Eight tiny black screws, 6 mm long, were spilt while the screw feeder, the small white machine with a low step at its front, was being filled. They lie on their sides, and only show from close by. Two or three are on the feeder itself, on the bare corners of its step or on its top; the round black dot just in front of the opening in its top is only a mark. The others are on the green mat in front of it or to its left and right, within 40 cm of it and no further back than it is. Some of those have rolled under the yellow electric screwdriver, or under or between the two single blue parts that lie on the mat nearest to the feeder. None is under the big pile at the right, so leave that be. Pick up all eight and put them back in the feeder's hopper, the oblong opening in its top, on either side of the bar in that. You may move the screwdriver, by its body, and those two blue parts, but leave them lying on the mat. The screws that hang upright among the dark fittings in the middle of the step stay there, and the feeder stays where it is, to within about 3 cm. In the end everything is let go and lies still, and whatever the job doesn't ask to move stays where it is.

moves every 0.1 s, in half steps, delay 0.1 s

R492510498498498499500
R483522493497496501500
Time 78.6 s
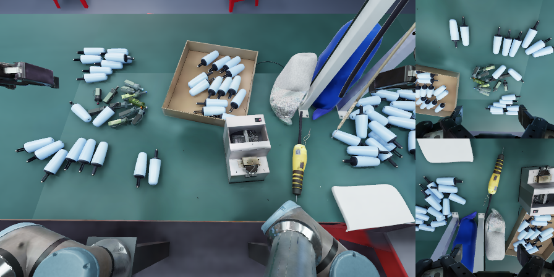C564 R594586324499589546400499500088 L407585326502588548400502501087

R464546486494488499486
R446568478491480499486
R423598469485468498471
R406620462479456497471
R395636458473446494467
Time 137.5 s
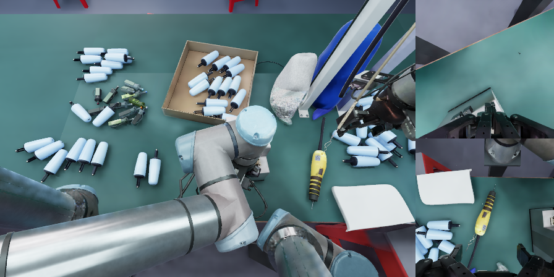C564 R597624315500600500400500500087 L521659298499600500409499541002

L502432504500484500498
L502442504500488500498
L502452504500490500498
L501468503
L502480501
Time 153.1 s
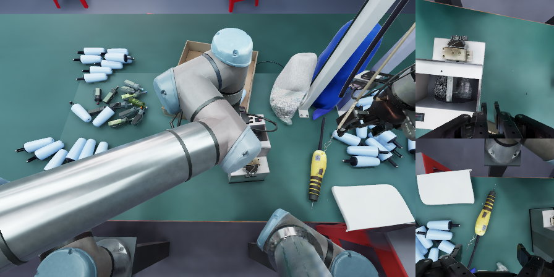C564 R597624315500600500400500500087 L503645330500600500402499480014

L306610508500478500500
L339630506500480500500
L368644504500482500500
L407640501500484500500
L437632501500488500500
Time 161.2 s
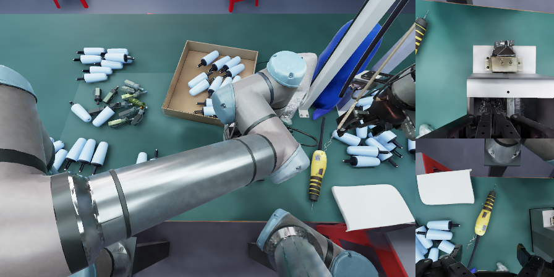C564 R597624315500600500400500500087 L539654327500600500400500491002

hold
L500496500500500500514
L500496500500500500505
L502482501500500500505
L502468501500500500505
L499440502
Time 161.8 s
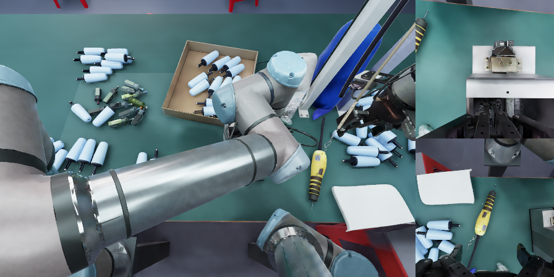C564 R597624315500600500400500500087 L538654327500600500400500491012

L496418500
L469414494500502500500
L443416487
L396440476500504500506
L356462465500504500506
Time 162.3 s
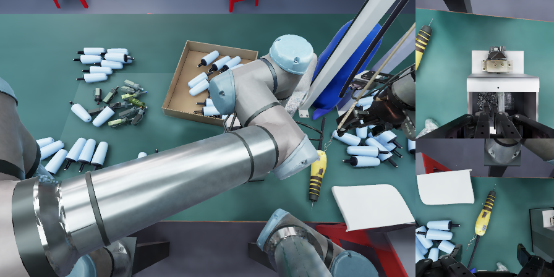C564 R597624315500600500400500500087 L534642326500600500400500492007

L323492458500506500510
L301514452500506500510
L293532449501506498515
L287546448501506498512
L288560446500506500510
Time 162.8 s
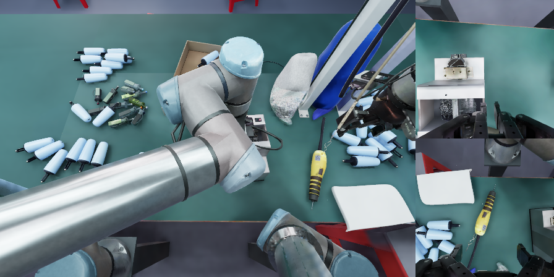C564 R597624315500600500400500500087 L510642320500600499400500494016

L288568446500508500508
L292578448500508500505
L294584448502506501500
L310588452502506501500
L326590457
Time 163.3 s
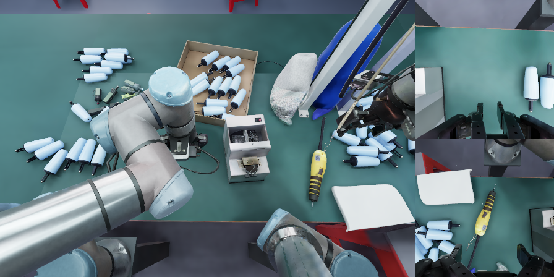C564 R597624315500600500400500500087 L479652312500600500400500498025

L357586463
L383582471
L417570480
L444560486500502500500
L466542492
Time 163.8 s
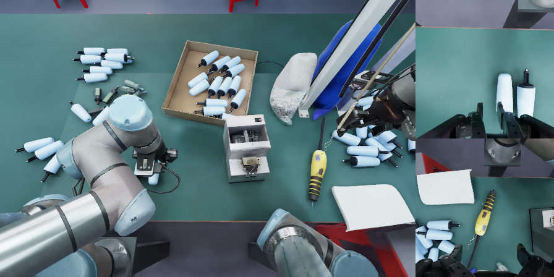C564 R597624315500600500400500500087 L458664307499600500400499500025

L480526495
L489516498
L494508499
L496504500
hold
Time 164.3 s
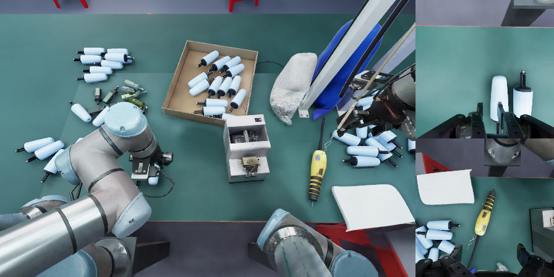C564 R597624315500600500400500500087 L455668306499600500400499500025

hold
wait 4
L492500493
L484502488
L459508471
L436514458
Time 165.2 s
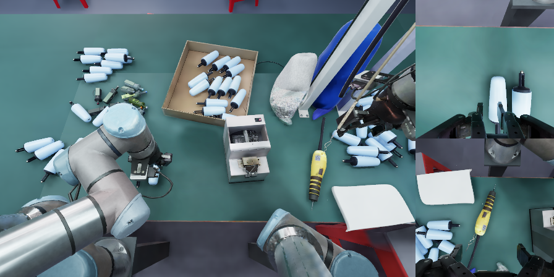C564 R597624315500600500400500500087 L453669305499600500400499500025

L416522446
L401530436
L408538440
L418546446
L441558461
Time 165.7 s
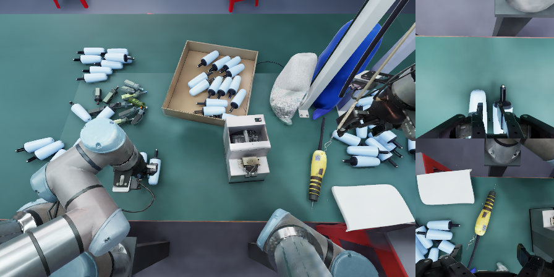C564 R597624315500600500400500500087 L440673297499600500400499500025

L463566476
L480562486
L490554494
L495540497
L498528499
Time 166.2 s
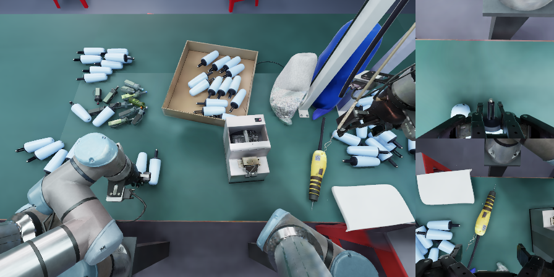C564 R597624315500600500400500500087 L436682294499600500400499500025

L498518499500500500488
L500510500500500500488
L500504500500500500475
L500498500500500500475
L500496500500500500480
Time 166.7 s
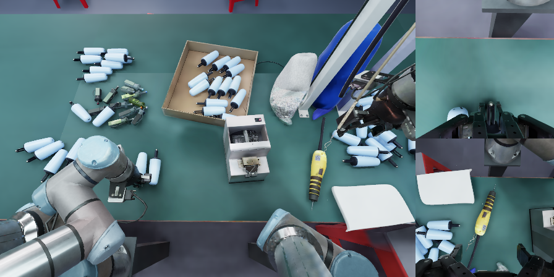C564 R597624315500600500400500500087 L436684294499600500400499500013

L500496500500500500487
L500496500500500500490
L502498501501500498490
L502498501501500498490
hold
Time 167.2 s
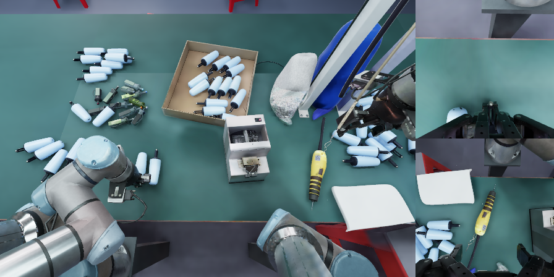C564 R597624315500600500400500500087 L436683294499600500400499500010

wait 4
L498492499
L496484500
L478478499
L462474501
L451486501
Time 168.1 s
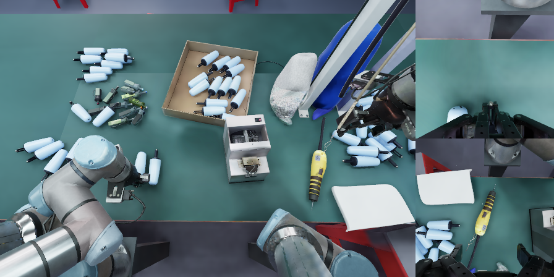C564 R597624315500600500400500500087 L434682294500600500400500500010

L446500501
L460512502
L472522500
L484520500
L491514499
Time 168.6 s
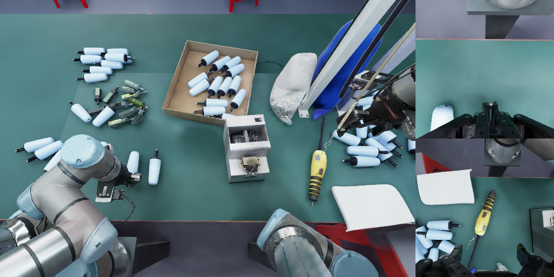C564 R597624315500600500400500500087 L429682294500600501400500500010

L496508500
L498504499
hold
hold
hold
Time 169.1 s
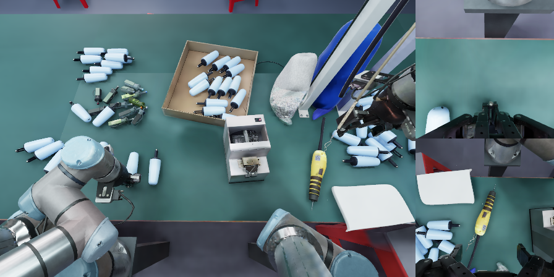C564 R597624315500600500400500500087 L428683294500600500400500500010

L500500500499502502514
L500500500499502502507
L500498500500502500514
L501496503500500500514
L501486503500500500513
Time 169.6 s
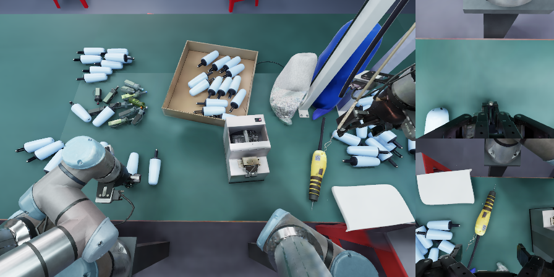C564 R597624315500600500400500500087 L428683294499600500400499501021

L501474503
L500452500
L500430500
L508424507500498500507
L515424514500498500507
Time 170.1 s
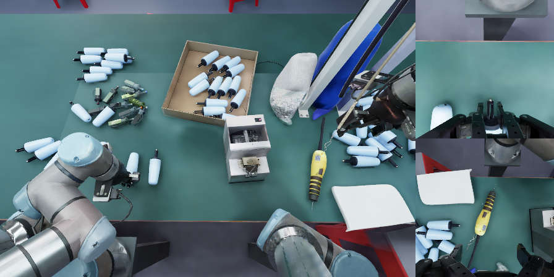C564 R597624315500600500400500500087 L428678294499600500400499501024

L540436535500498500521
L566450554501498498521
L585466573501500498530
L600480583500500500527
L598490582500500500520
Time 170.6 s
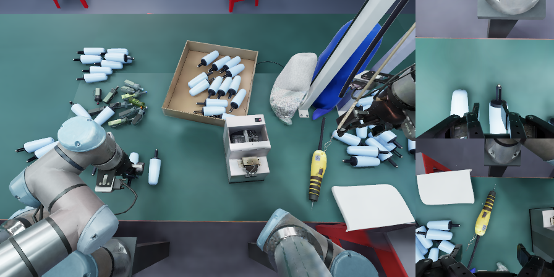C564 R597624315500600500400500500087 L434669300499600500400499500041

L590498576500500500512
L572502560500498500507
L555504546
L536504530
L522502518
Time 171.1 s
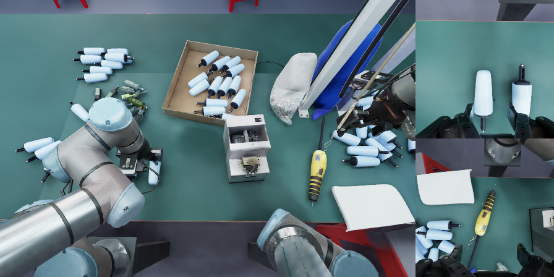C564 R597624315500600500400500500087 L447669310499600500400499500057

L513500510
L506500506
L502500504
hold
hold
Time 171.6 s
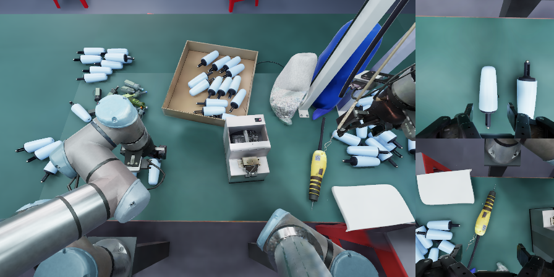C564 R597624315500600500400500500087 L449669312499600500400499500057

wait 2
L499508497
L499518495
L500530488
L500542484
L500550479
L500556479
L500556479
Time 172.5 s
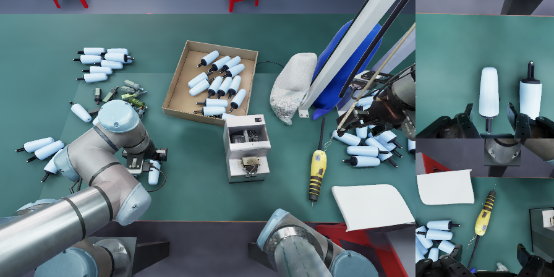C564 R597624315500600500400500500087 L449674310500600500400500499057

L499556481
L499550486
L500546488
L500536493
L500528496
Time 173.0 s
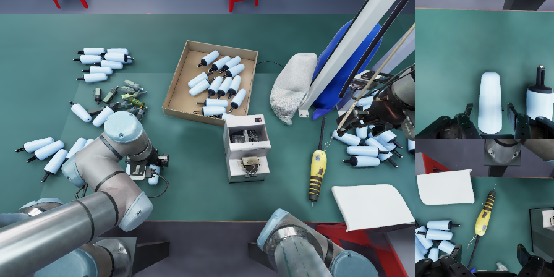C564 R597624315500600500400500500087 L449682308500600500400500499057

L500518496500502500475
L499510497500502500475
L499502497500502500460
L499498497500502500460
L499496497500502500460
